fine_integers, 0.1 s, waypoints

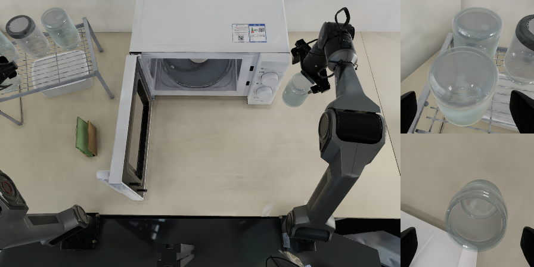R 439 -351 139, 17 -2 -99, -91 -38 -15, 99. L 378 525 260, 71 43 -56, 52 -86 0, 89. Camera -47 -48 866, 38 2 -93, 1 -100 -2
43926,-35096,13880,-25335,17078,-2358,9877,37823,52504,26004,-24753,-6864,-13161,8864

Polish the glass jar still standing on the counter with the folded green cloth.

43975,-35404,10564,-25642,17287,-1405,9940,34530,49659,25950,-25717,-6523,-11894,8910
